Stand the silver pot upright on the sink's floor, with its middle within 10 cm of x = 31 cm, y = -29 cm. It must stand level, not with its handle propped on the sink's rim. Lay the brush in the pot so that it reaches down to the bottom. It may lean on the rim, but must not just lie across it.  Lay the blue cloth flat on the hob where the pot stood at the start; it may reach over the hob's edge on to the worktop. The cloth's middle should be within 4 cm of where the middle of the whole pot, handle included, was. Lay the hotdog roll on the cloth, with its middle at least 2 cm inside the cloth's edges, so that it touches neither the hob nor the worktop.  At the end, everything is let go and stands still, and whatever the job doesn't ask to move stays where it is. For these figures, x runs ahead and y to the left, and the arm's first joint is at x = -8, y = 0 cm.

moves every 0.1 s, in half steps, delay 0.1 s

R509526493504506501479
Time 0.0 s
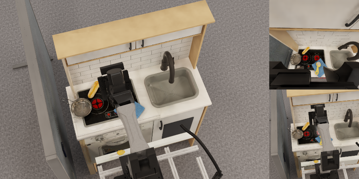C562 R479874446480568570596498529074

R516554488506512501479
R531606471504520501492
R541652460498526500509
R545676459496532499500
R547678459498534500500
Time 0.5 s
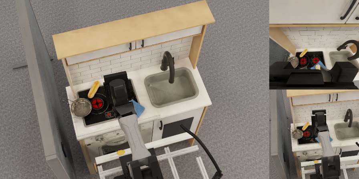C562 R482886445484556581598498520053

R546666465498534502500
R542656466498532502500
R533630473494526501500
R526616474490522498500
R519590473486514498500
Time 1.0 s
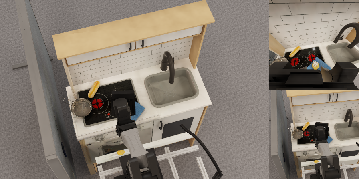C562 R488908444497548588600501504053

R515566470485510496500
R510550473486506496500
R508546475486504498500
R506546475486502498500
R506546475486502498500
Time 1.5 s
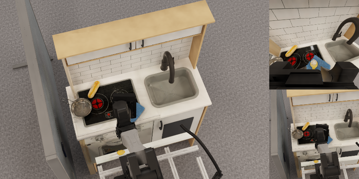C562 R489911443500549587600500500053

R505540479488502498500
R502524486492502499500
R501510492
R501504496
R501504496
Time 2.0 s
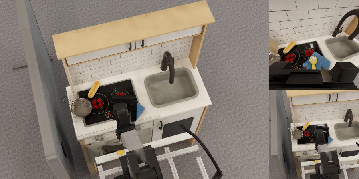C562 R490915441501553585600499499053

hold
hold
hold
hold
R499512518502498500500
R498522536504496501500
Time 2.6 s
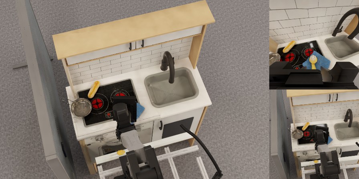C562 R489916441501553585600500499053

R499534542504494501500
R502540539502492500500
R503538535502492500500
R502536529500492498500
R503524517500492498500
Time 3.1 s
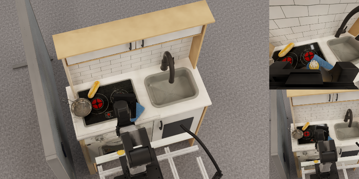C562 R489923449499550587600501501053

R504510511500494498500
R505498509
R503496507
R503496507
R505496507
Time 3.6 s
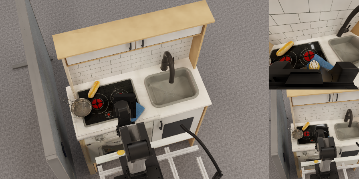C562 R489925450498551586600500502053

R503496507
R501498504
R499498504
R499498504
R499498504
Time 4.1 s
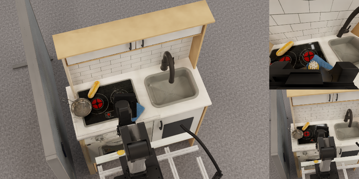C562 R489925450497550586600500504053

R499496504
R499496504
R499496504
R499496504
R499496504
R499496504
R499496504
R499496504
R499496504
R499496504
R499496504
R499496504
R499496504
R500496502
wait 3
R500500500500500500493
R500500500500500500493
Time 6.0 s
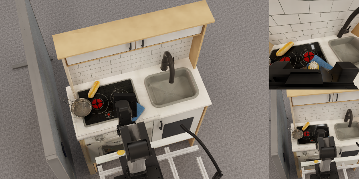C562 R489925450497550587600500504048

R500500500500500500487
R500500500500500500487
R500498500500500500487
R500500500500500500487
R500500500500500500487
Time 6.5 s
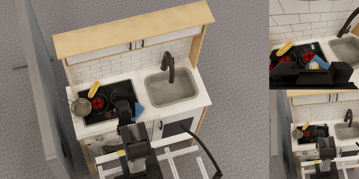C562 R489924450497550587600500504036

R500500500500500500493
R500500500500500500493
R495470507510500502493
R490440515517500505490
R443428513513498506490
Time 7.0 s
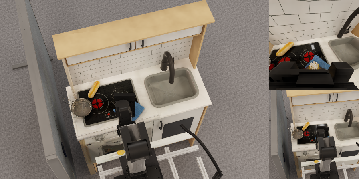C562 R489922451497548588600501504036

R399428508505496505490
R364444503495496505490
R362454500491502507490
R364464503491508509490
R362480500487508508490
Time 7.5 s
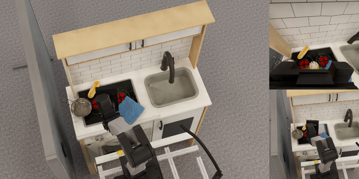C562 R463911452489553584599501512036

R371494498485508506490
R377496499487508506490
R405500499491508507490
R425502498493508507490
R460506498495508503490
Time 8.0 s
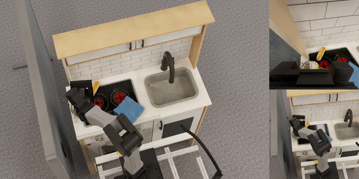C562 R440910452489561578599504511036

R480508497498506502490
R491508494
R495510493
R493510493
R493510493
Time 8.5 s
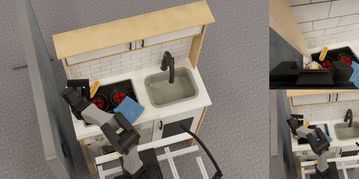C562 R438910452490562578599506509036

R495508495
R496504497
hold
hold
hold
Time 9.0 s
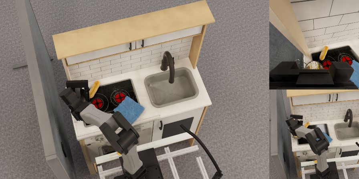C562 R437911451490562578600505508036

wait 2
R501524494494500497490
R502546488491500494490
R504562485487500492490
R505566483485500492490
R506544485489500494490
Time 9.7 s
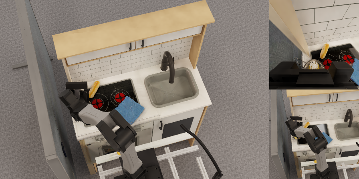C562 R438918450493566575600501508036

R504526488492500499490
R501508492
R499506494
R501506494
R501506494
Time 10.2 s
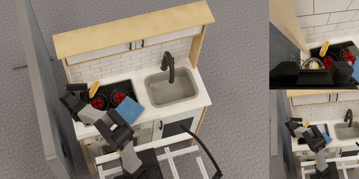C562 R438921449495568573600500507036

R501506494
R501506494
R503506494
R505504497
R505504497
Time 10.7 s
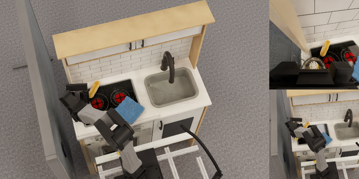C562 R437921449493568573600501508036

R505504497
R505504497
R507504497
R504502499
hold
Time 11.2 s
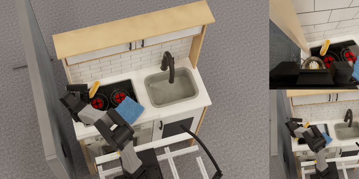C562 R438922448494569572600501508036

hold
hold
R502498500502500500514
R502498500502500498511
R502498500500500498508
R500494502
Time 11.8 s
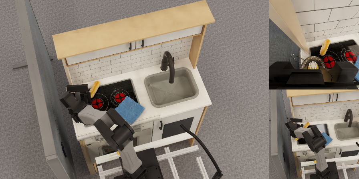C562 R438922448494569572600501508042

R500494502
R500494502
R499494504
R499494504
R497460508507500505500
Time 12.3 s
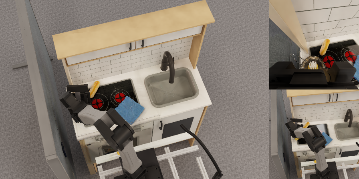C562 R438922448494569572600501508046

R494426511514502512500
R525430506496514514500
R557448501473526514500
R556480505465530515500
R534494514473528520500
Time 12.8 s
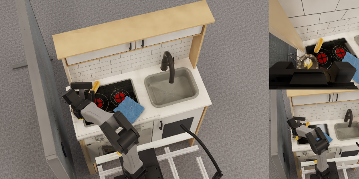C562 R449916446502577563600499498046

R500492512487516520500
R484494510493508517500
R483496507496504514500
R486494510498504510500
R488494512499504508500
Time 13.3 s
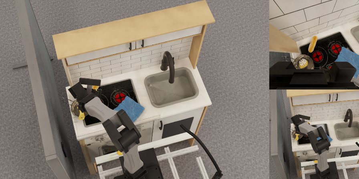C562 R450916445502581559600504491046

R490494513499502508500
R492498511499502506500
R497504506
R498508502
R498506500
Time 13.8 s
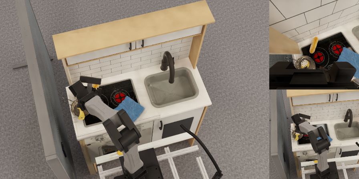C562 R449915447500581558599507490046

hold
hold
hold
R504522499495500495493
R507544495489500490493
R511558494486500488488
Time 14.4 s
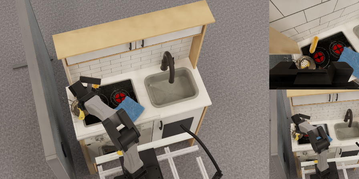C562 R449918447501583556599506490037

R513560492486500488491
R509534495491500492500
R504512499496500497505
hold
R500496500
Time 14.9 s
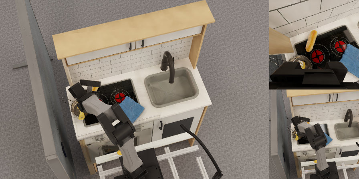C562 R450926446506586551599500489028

hold
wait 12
R500498500500500500472
R500498500500500500472
R500496502500500500487
hold
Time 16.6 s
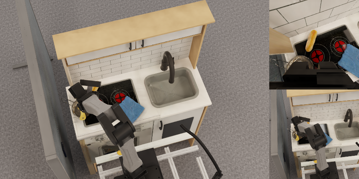C562 R450926445506586550599499489004

hold
R499498504
R497464508509500506496
R492430511518500511496
R513400482518498513496
R539388447517496511496
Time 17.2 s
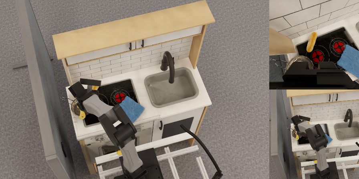C562 R450917446502583555599505489004

R593420452508494503496
R632462474499492496496
R660498501490492488496
R665512506486486488496
R655518505485480490496
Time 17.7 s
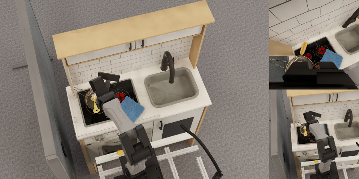C562 R475901447501580560599509486004

R649518504487476492496
R644528501487474494496
R641532502489472494496
R637540504488472496496
R636548512488472496496
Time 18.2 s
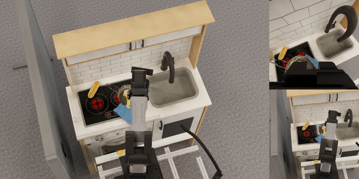C562 R511901450503582557599505488004

R635550519492472499496
R636544524496472497496
R638542526498474498496
R637544528498474498496
R639548530498476498496
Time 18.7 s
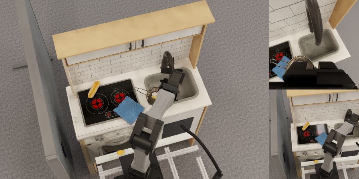C562 R543909454500585553600504495004

R637552530496478499496
R615554555496478499496
R595552578496480497496
R547544585498482498496
R512538575498486500496
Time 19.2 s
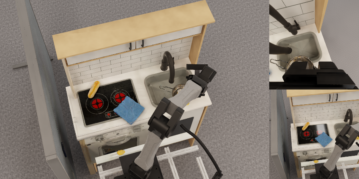C562 R570916465498585552600501502004

R489530545495490503496
R481528527495492503496
R480528511495494503496
R483530505495496505496
R485530504495496505496
